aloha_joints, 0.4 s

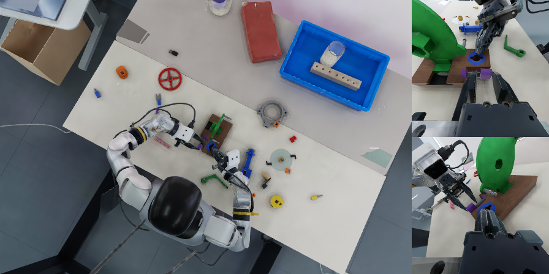R joints -1 -23 16 -14 33 30 31, 247 -16 35, 49 82 -31, 68 -58 -45, 0. L joints -38 49 -54 18 -34 -12 -60, 242 43 34, -7 -87 -48, -100 8 -1, 25. Camera 49 -72 1468, 16 7 -98, 40 -91 0
[-0.667, 0.861, -0.944, 0.317, -0.590, -0.212, -1.043, 0.31, -0.016, -0.408, 0.271, -0.239, 0.582, 0.521, 0.544, 0.00]

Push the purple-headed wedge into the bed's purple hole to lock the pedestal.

[-0.719, 0.813, -0.935, 0.419, -0.597, -0.226, -1.098, 0.30, -0.010, -0.409, 0.281, -0.236, 0.581, 0.549, 0.528, 0.00]
